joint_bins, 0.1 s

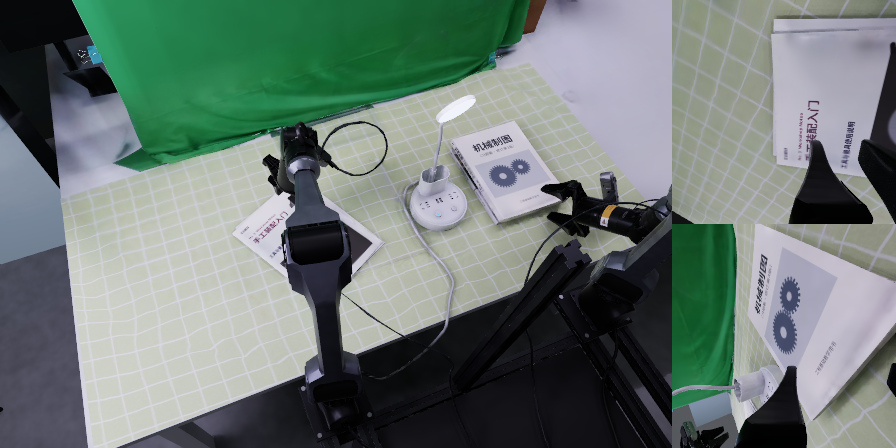R joints -54 92 -7 -83 -56 99, 239 -320 56, 78 32 -54, -48 -26 -84, 77. L joints -10 111 -89 11 64 46, 418 260 116, 18 13 -98, -85 -49 -22, 34. Camera -208 366 1040, 49 -17 -86, -33 -94 0

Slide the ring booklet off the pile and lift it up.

129 128 128 128 128 128 195 134 137 115 123 130 129 83
